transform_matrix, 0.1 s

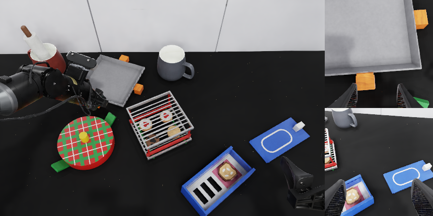R 177 -280 230, 85 13 -52, 15 -99 0, 69. L 426 154 69, 46 -22 -86, -43 -90 0, 42. Camera 16 -37 628, 56 0 -83, 1 -100 0
right matrix: 0.511 0.147 0.847 0.177 0.075 -0.989 0.126 -0.280 0.856 -0.001 -0.516 0.230; gripper: 0.069
left matrix: 0.776 -0.435 0.457 0.426 -0.373 -0.901 -0.223 0.154 0.508 0.003 -0.861 0.069; gripper: 0.042

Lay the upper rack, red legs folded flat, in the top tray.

right matrix: 0.511 0.147 0.847 0.177 0.075 -0.989 0.127 -0.280 0.856 -0.001 -0.516 0.230; gripper: 0.070
left matrix: 0.603 -0.697 0.388 0.421 -0.582 -0.717 -0.383 0.091 0.545 0.005 -0.838 0.098
